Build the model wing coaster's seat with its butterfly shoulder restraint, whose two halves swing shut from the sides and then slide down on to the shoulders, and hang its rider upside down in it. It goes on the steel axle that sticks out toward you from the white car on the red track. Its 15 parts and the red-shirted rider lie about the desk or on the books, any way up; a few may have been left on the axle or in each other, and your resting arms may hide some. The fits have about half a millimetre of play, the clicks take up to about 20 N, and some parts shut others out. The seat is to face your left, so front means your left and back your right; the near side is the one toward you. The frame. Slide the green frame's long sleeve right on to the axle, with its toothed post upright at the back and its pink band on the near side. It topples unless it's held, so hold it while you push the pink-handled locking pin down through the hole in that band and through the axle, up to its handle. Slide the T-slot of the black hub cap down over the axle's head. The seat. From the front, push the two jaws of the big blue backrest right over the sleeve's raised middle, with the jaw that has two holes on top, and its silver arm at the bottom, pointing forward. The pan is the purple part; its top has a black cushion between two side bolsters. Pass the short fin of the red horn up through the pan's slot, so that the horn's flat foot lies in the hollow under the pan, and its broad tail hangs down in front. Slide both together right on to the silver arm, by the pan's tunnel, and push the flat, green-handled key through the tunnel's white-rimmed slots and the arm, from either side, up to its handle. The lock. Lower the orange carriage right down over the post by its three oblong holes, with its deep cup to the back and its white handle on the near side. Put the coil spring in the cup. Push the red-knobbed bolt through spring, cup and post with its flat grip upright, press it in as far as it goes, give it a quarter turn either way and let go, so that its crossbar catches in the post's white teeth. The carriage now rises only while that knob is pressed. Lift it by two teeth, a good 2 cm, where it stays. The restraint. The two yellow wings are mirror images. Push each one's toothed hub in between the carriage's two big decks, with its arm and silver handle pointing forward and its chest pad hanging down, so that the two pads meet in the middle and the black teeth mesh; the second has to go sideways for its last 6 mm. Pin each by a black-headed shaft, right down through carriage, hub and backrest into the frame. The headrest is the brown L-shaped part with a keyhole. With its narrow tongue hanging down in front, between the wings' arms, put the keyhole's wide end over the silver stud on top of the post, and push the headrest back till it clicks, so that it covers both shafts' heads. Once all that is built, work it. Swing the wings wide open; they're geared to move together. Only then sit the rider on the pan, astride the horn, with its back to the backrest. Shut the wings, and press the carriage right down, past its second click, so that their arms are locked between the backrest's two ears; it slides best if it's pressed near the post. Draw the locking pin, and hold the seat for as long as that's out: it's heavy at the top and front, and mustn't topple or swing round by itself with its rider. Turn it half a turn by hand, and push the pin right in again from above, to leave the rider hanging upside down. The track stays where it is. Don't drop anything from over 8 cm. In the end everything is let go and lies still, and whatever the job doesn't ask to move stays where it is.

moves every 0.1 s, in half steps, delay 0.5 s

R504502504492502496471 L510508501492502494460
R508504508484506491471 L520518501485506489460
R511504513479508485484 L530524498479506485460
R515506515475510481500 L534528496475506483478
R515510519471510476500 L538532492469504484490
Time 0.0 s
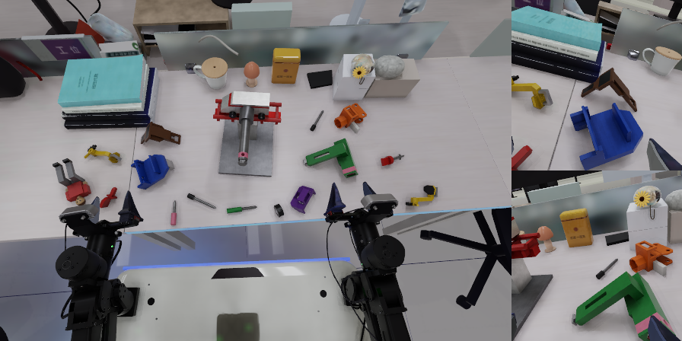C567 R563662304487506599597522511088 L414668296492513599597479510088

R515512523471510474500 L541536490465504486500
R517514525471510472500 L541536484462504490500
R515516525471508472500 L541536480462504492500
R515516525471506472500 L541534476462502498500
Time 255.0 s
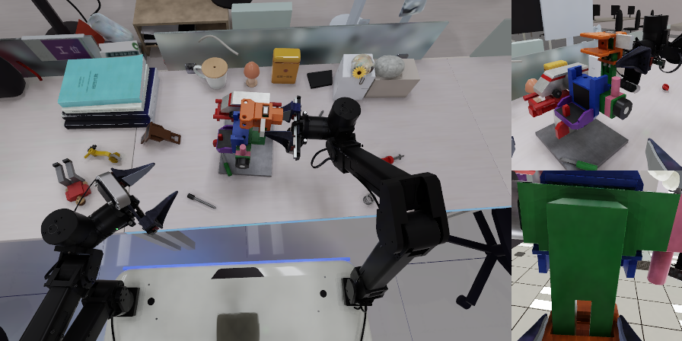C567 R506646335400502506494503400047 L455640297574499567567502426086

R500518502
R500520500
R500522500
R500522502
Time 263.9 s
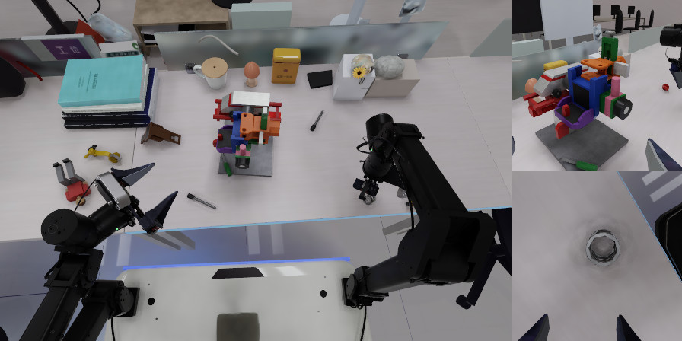C567 R585684311519598495449505414046 L455640297574499567567502426086

R507498484492500498500
R505500488492500498500
R505500488494500498500
R505500488494500498500
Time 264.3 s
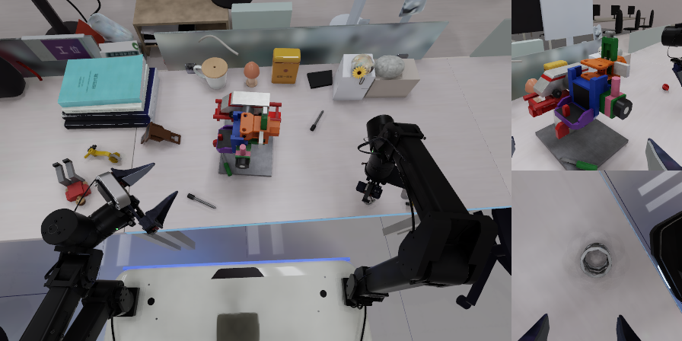C567 R587683308522597491451503413046 L455640297574499567567502426086

R505502488494500498500
R503502490
R502502494
R502502496
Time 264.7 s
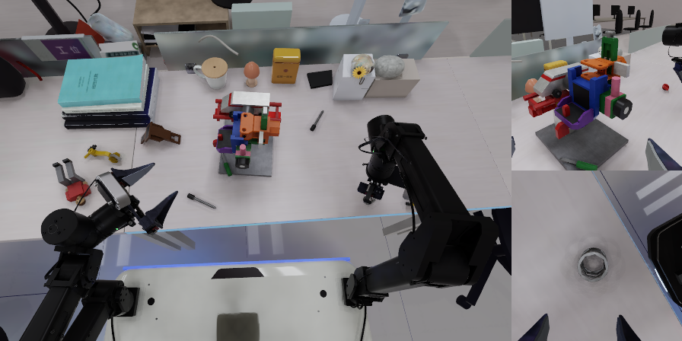C567 R587682308522597490451503413046 L455640297574499567567502426086

hold
hold
hold
hold
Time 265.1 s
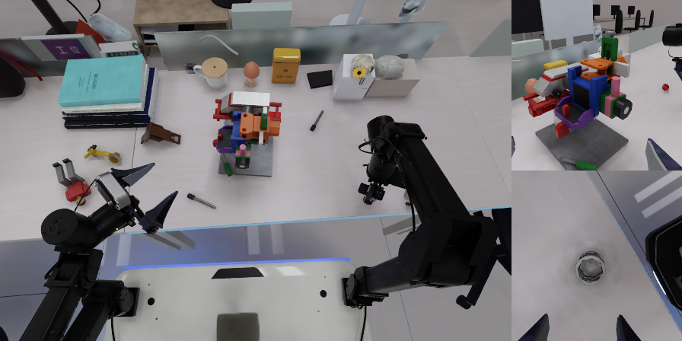C567 R588682307523597489451502413046 L455640297574499567567502426086

R508522494
R514540491
R514532499
R512526505502498500500
R510528503
R508528500
R506522504
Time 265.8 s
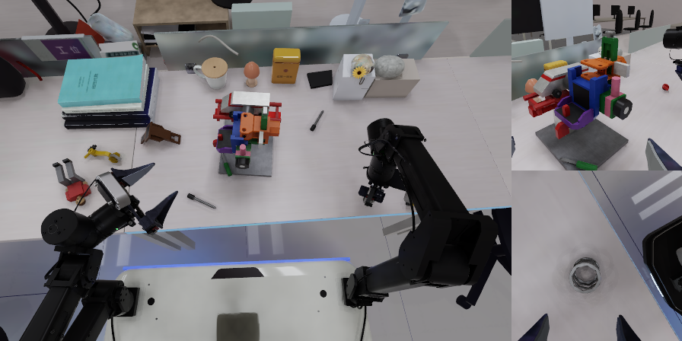C567 R590687304523596487451500413046 L455640297574499567567502426086

R506512506
R504510504
R504512502
R504516502
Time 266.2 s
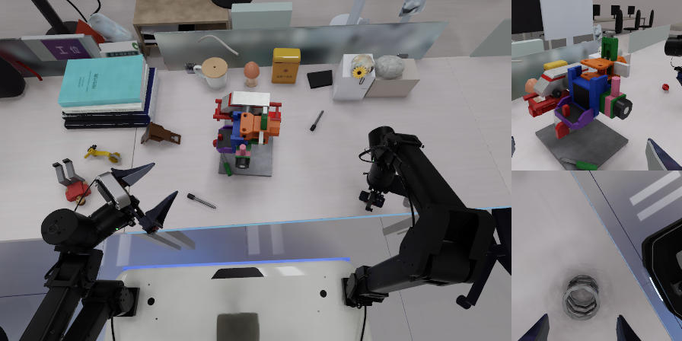C567 R591692303523596486451499413046 L455640297574499567567502426086

R506516502
R504512504
R502506504502500500460
R502502504502500500460
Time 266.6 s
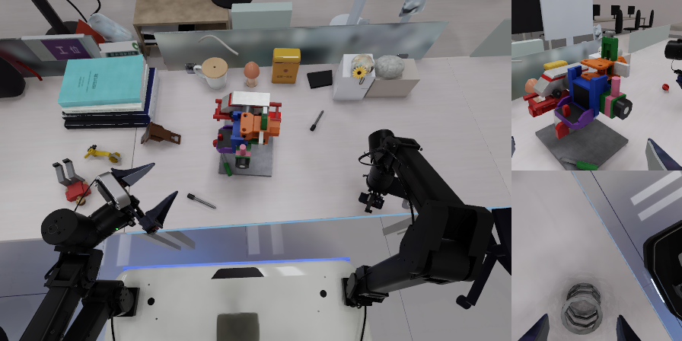C567 R592694303523596487452499412046 L455640297574499567567502426086

R502502504502500500470
R500502504502500500473
R500502504502500500473
R500500504502500500473
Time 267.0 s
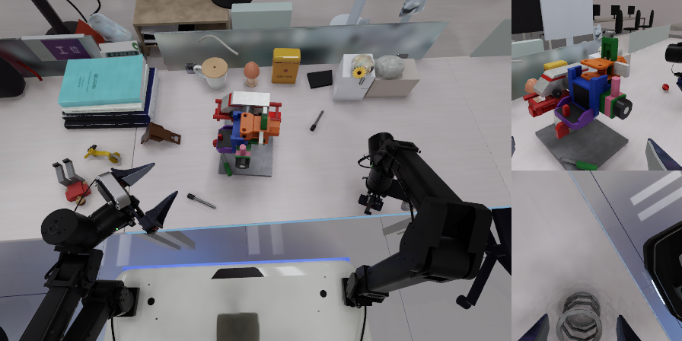C567 R592697303523596487452500413031 L455640297574499567567502426086

R500500504
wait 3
R500474500
R500448498
R486438507504500508490
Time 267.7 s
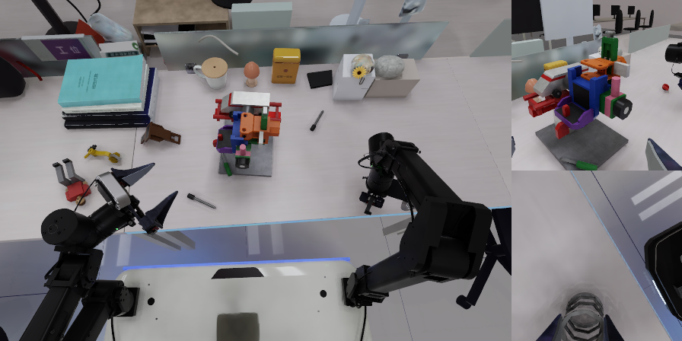C567 R593696303523596487452500413028 L455640297574499567567502426086

R473444515505498514490
R454472530513494527490
R444494539518494533490
R436504547522492535490
R435500553524490535490
R435496553522488535490
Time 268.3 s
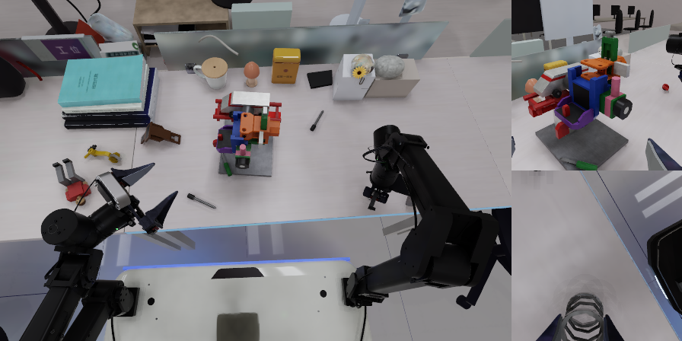C567 R591687306520598491451502413028 L455640297574499567567502426086

R435494551522488535490
R435488551524486535490
R435482549524486535490
R436480545524486533490
